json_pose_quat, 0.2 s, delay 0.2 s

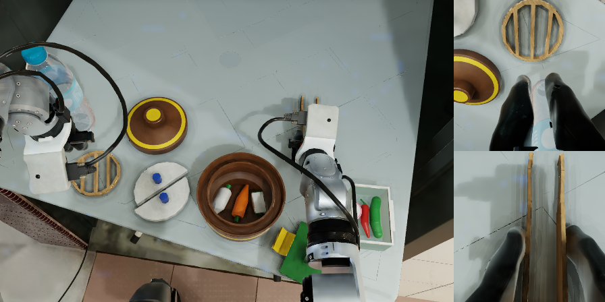R 458 -145 12, 80 0 -61, 0 -100 0, 28. L 343 237 113, 15 3 -99, -22 97 0, 11. Camera 88 -32 681, 43 5 -90, 11 -99 0
{"right": {"position": [0.458, -0.145, 0.012], "rotation": [0.002, -0.896, 0.002, -0.444], "gripper": 0.028}, "left": {"position": [0.343, 0.237, 0.113], "rotation": [0.079, -0.112, 0.991, 0.006], "gripper": 0.011}}

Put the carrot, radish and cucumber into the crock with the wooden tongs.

{"right": {"position": [0.463, -0.139, 0.015], "rotation": [0.002, -0.892, -0.009, -0.453], "gripper": 0.042}, "left": {"position": [0.342, 0.237, 0.113], "rotation": [0.078, -0.112, 0.991, 0.007], "gripper": 0.010}}
